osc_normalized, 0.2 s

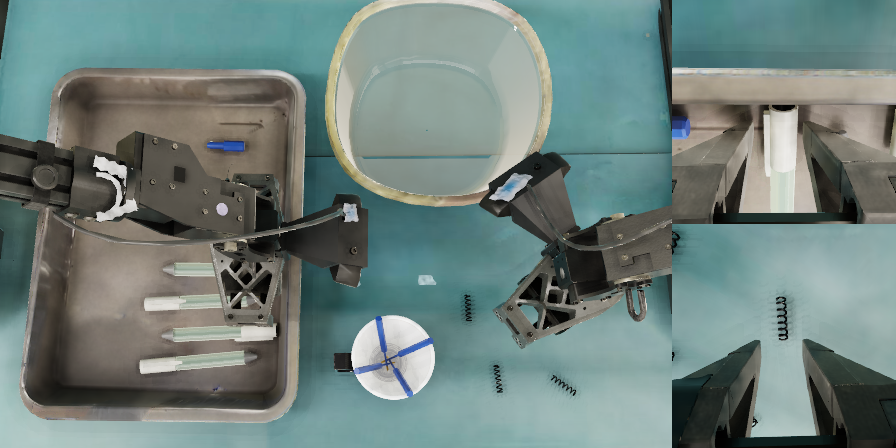R -30 -230 49, 0 0 -100, 57 -82 0, 23. L 8 82 15, 0 -2 -100, -100 1 0, 26. Camera -157 -4 812, 26 0 -97, 1 -100 0

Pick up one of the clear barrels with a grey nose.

[0.000, 0.000, 0.000, 0.000, 0.000, 0.000, 0.35, -0.006, -0.003, 0.018, 0.000, 0.000, 0.000, 1.00]
